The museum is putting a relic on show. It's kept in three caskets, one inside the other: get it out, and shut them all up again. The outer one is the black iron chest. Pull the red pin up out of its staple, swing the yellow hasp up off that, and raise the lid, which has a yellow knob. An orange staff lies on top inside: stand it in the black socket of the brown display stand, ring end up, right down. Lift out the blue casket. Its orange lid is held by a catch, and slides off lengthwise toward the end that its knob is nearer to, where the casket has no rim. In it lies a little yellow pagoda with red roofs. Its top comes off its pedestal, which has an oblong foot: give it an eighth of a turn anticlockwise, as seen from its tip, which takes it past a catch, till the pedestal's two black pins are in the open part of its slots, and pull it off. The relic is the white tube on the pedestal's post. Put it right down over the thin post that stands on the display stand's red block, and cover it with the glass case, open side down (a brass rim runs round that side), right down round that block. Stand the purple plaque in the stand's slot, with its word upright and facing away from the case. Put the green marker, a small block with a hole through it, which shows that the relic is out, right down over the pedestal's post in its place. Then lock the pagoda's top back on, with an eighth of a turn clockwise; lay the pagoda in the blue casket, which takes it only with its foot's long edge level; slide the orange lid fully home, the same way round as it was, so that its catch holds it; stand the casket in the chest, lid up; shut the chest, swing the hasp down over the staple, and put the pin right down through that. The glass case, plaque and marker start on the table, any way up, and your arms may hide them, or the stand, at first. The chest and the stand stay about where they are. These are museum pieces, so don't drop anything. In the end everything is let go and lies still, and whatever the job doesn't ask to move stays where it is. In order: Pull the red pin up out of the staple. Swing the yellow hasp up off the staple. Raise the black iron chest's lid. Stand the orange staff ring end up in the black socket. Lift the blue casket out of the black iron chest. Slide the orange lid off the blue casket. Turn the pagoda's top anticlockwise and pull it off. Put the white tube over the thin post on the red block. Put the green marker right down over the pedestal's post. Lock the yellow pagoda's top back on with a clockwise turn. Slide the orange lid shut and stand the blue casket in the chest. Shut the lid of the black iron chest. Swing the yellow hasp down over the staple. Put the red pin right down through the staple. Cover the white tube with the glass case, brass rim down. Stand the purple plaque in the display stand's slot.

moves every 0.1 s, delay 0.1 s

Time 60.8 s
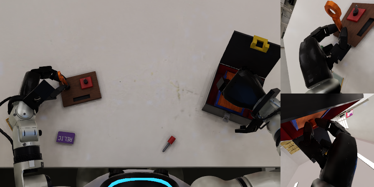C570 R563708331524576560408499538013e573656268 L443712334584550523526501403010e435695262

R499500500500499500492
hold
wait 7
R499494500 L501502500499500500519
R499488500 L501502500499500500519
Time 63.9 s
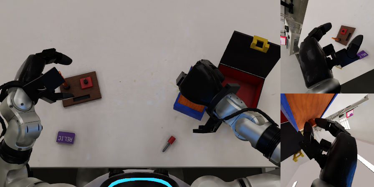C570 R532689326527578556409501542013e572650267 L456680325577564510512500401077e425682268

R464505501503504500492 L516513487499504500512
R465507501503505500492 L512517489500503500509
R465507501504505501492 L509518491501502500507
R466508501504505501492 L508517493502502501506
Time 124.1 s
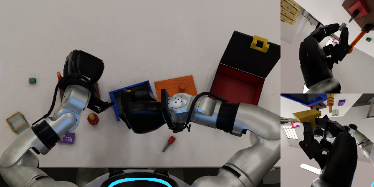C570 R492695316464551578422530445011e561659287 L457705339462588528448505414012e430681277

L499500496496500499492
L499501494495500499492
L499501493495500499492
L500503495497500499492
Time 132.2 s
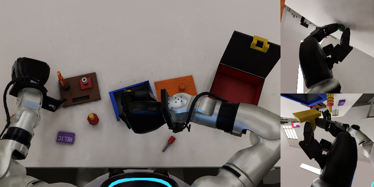C570 R492695316464551578422530445011e561659287 L418718339451586514472500404019e424680270

L501502501500501500479
L502502500499501499489
L503501500499501499491
L503502499499501499491
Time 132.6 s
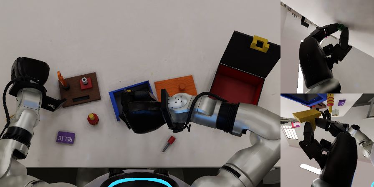C570 R492695316464551578422530445011e561659287 L417718340451586515471500404013e424680270

L502501500499501499492
L502501500
L502501499
L502501499
L502501500
hold
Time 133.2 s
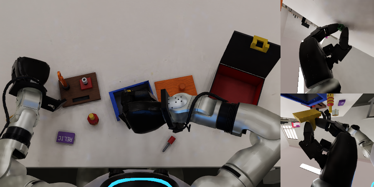C570 R492695316464551578422530445011e561659287 L417718340451586515470500405013e424680270

hold
L501490499
L501479499
L507462499500500495492
L510449498499499490492
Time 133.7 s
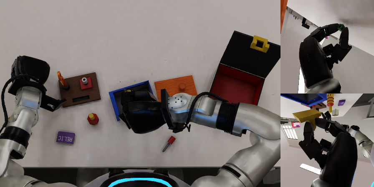C570 R492695316464551578422530445011e561659287 L418715339451586513470498405013e423677270

L518444497498501484492
L524445497497502480492
L526451496497501478492
L525454495496501477492
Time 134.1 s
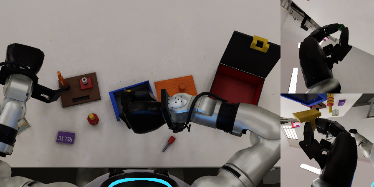C570 R492695316464551578422530445011e561659287 L423698338466594510469499405013e419670269

L523459494496501477492
L523461494496501477492
L523465493496501477492
L523466494496500477492
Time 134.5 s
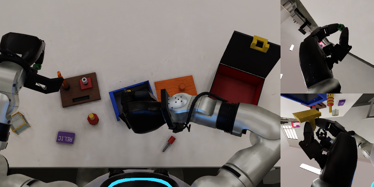C570 R492695316464551578422530445011e561659287 L432684336491600504468501405013e419666271

L522469494496500477492
L523471494496500477492
L523475493495501477492
L523477494495501477492
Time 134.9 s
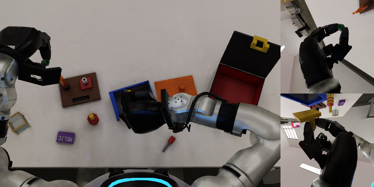C570 R492695316464551578422530445011e561659287 L440675334517599498468504405013e420665273

L522479494496500477492
L522481494496500477492
L523483494495500477492
L523485494495501477492
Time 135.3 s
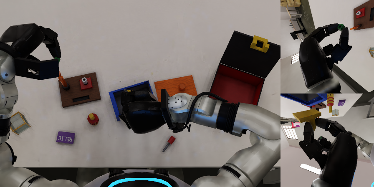C570 R492695316464551578422530445011e561659287 L448669332542591492469506405013e421666275

L523488493495501477492
L522490493496501477492
L522493494495500477492
L522495494495500478492
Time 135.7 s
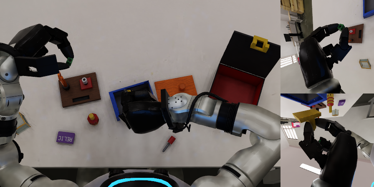C570 R492695316464551578422530445011e561659287 L457667330564576486469509405013e424670277

L522498494495500478492
L521500494495500478492
L521503494495501478492
L522504494495501478492
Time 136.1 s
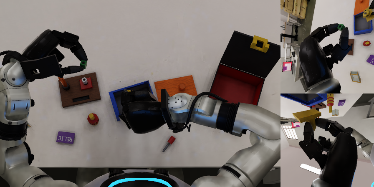C570 R492695316464551578422530445011e561659287 L465667328581555481471511405012e427677277

L522507494495501479492
L522509493495501479492
L522514493495501479492
L523516493495501479492
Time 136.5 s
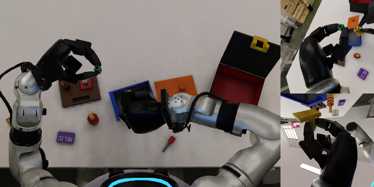C570 R492695316464551578422530445011e561659287 L473671326593531478473511404012e433686275

L521519494497501482492
L518518495498502485492
L515518495499502488492
L512515496499502491492
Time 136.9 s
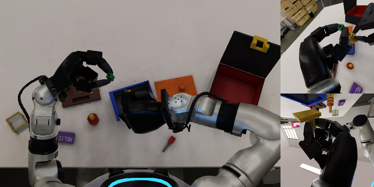C570 R492695316464551578422530445011e561659287 L479678324597509477476512404012e441695270

L511512496499502494492
L510510497499502497492
L509509496
L508509497500501499492
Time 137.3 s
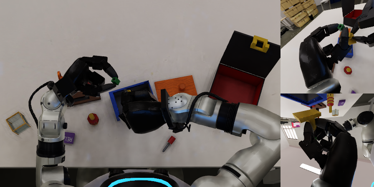C570 R492695316464551578422530445011e561659287 L482682324597501476476513404012e444698267

L508509497500501499492
L508509497500501499492
L507510497
L506508498
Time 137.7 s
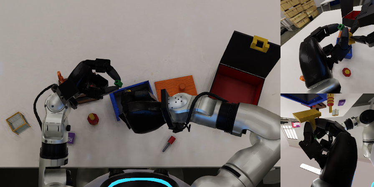C570 R492695316464551578422530445011e561659287 L483685323597498476476514404012e445699266

L505505498
L504503498
L504503498
L504502499
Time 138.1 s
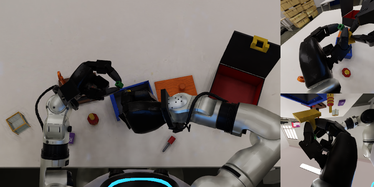C570 R492695316464551578422530445011e561659287 L484686323597498476476514404012e446699265

L504502499
L503502499
L502501499
hold
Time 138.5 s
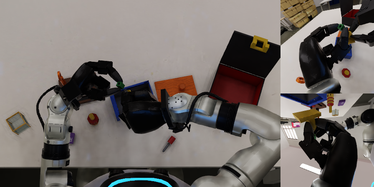C570 R492695316464551578422530445011e561659287 L484686323597499475476513404012e446699265

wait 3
L500500500499500499492
hold
hold
L500500499498500499492
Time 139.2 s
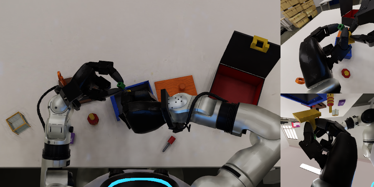C570 R492695316464551578422530445011e561659287 L485686322597499475475513404012e446700265

L501502499
L502504498
L503505499
L503505499
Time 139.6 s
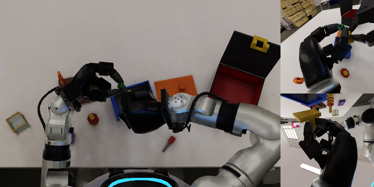C570 R492695316464551578422530445011e561659287 L485687322597498475476512404012e446700265

L503505499
L502505499
L503506499
L504508499
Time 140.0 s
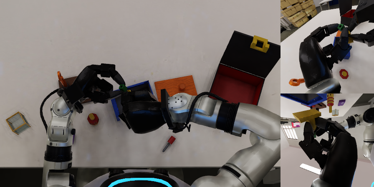C570 R492695316464551578422530445011e561659287 L486688321597497475476512404012e447700264

L503507499
L504507499
L504507498
L504507498
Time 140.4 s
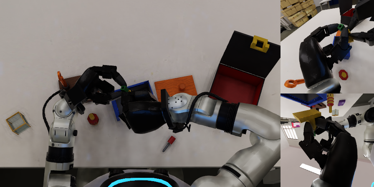C570 R492695316464551578422530445011e561659287 L487690321597497476476512404012e448701263

L503505499
L502503500
L501502500
hold
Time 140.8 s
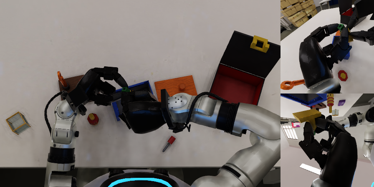C570 R492695316464551578422530445011e561659287 L487691321597497476476512404012e448701262

hold
hold
hold
L501501500500501500517
L500501500500501500517
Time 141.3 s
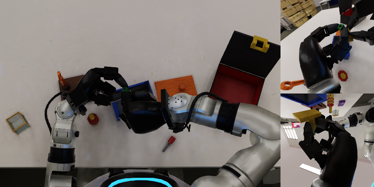C570 R492695316464551578422530445011e561659287 L488692321597497475476512404012e448701262

L500501500500500500513
L500500499500500500509
L500500500500500500507
L500499500500500500506
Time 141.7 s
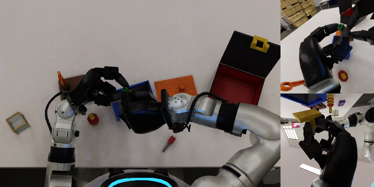C570 R492695316464551578422530445011e561659287 L488692321597497475476512404017e448701263

L500500500500500500506
L500500500500500500506
L487496504500500500506
L475492508500500500506
L470488499500499505506
L472484487501499508505
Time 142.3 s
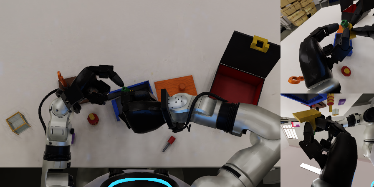C570 R492695316463550578422529445011e561659287 L483692322597502476476511404018e445700263

L479485476503500513505
L483488474504500516505
L484493476504499517505
L484497480504499519505
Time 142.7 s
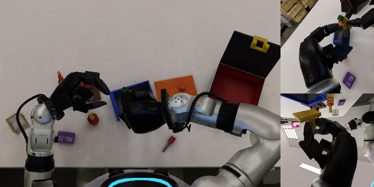C570 R492695316463551578422530445011e561659287 L475689315595520476474507404018e437697258

L483503485504498520505
L481508489505497521505
L480512493505497521505
L480514496505497522505
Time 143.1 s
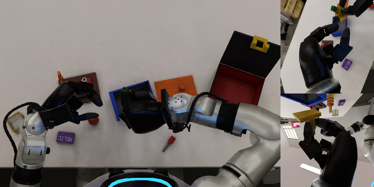C570 R492695316464551578422530445011e561659287 L470691308588543477473504404018e431693253

L480517500505497522505
L482519502505497520505
L486514504504498515505
L488512506503498511505
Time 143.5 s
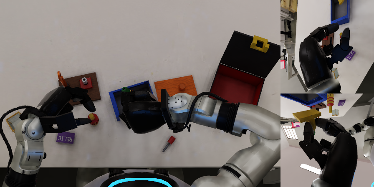C570 R492695316464551578422530445011e561659287 L465697307575563480473501404018e427690250

L489512507502497509505
L490511507502497508505
L490509507502498507505
L490508506502498506505
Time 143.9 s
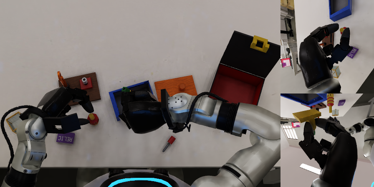C570 R492695316464551578422530445011e561659287 L463701308569570481474500403018e427689250

L491507506502498506505
L491506506502498506505
L491506506502498506505
L492504506502498505505
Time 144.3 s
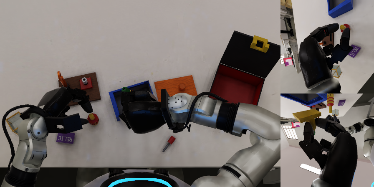C570 R492695316464551578422530445011e561659287 L462704309565574482474499403018e426689250

L493501505502498503505
L493499504502498502505
L494499504502498502505
L494499504502498502505
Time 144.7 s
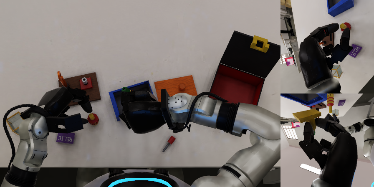C570 R492695316464551578422530445011e561659287 L461705309563575482474499404018e426689250

L493499504502498502505
L495499503501498501505
L496499502501499501505
L498499501500499500505
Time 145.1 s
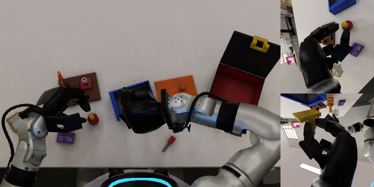C570 R492695316464551578422530445011e561659287 L460705310562576484475500403018e426689250

L499500500500499500505
L500500500500500500505
L500500500500500500505
L500500500500500500505
L503504499500500500505
L505507499500500500505
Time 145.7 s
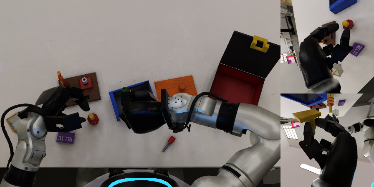C570 R492695316464551578422530445011e561659287 L460705310562577484476500403018e426689250

L507509499500500500505
L507509499500500500505
L505507499499500500505
L505507498499500500505
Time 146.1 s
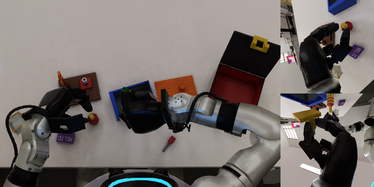C570 R492695316464551578422530445011e561659287 L461707310562577485476501403018e427690250

L505507498499500499505
L506508498500500499505
L504506498500500500505
L503504498500500500480
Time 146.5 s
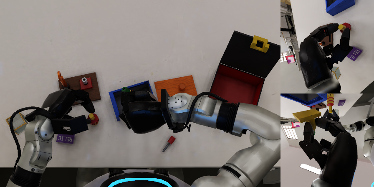C570 R492695316464551578422530445011e561659287 L463709310563577485477500403018e428691250

L502502499500501500480
L502501499499501500489
L502501499499501500495
L502501499499501500495
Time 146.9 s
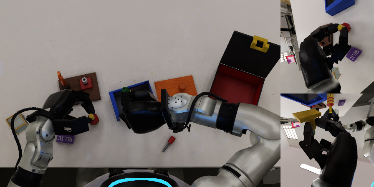C570 R492695316464551578422530445011e561659287 L463710310562577486477501403010e428691249

L502500499500500500495
hold
hold
hold
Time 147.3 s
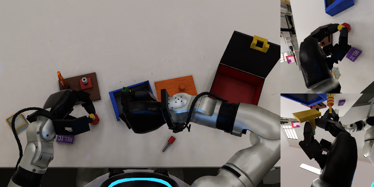C570 R492695316464551578422530445011e561659287 L463710310562577485477500403010e428691250

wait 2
L500490499
L500480499
L502466503498501496495
L504457507496501492495
